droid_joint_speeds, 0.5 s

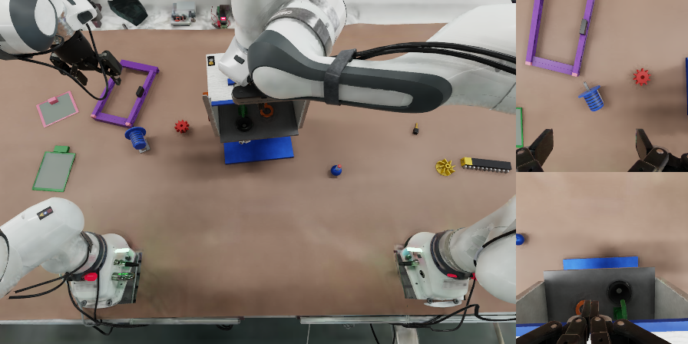R joints 50 15 8 -87 -4 103 -125, 353 19 353, 2 -1 -100, -10 100 -2, 1. L joints 39 -31 -44 -134 -20 113 7, 436 452 333, 1 0 -100, 1 -100 0, 86. Camera -51 23 935, 35 0 -94, 0 -100 -1

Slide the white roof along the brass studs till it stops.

[0.01, 0.00, -0.01, 0.01, 0.01, -0.01, -0.01, 0.98, 0.00, 0.00, 0.00, 0.00, 0.00, 0.00, 0.00, 0.00]
